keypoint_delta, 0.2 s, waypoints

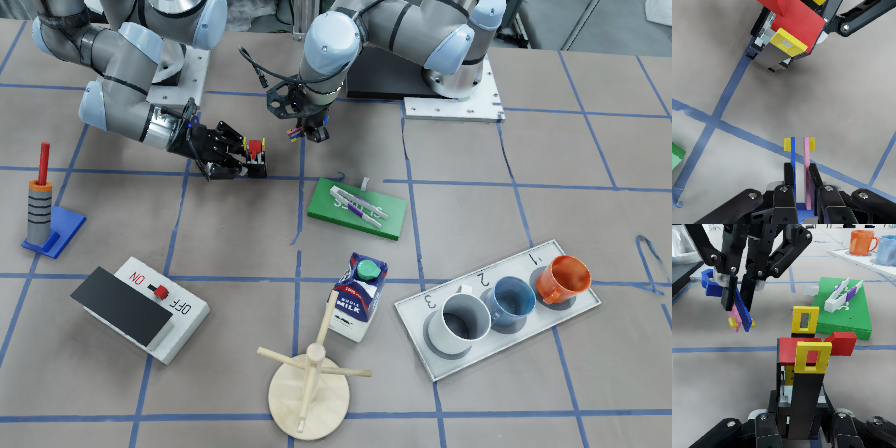R -116 744 579, 87 50 1, 1 0 -100, 35. L -14 697 643, -14 94 30, -48 -33 81, 15. Camera 772, 7 86 51, 100 -8 0

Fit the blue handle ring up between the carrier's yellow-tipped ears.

R500500500500500464499500535 L466443448520467553515462588
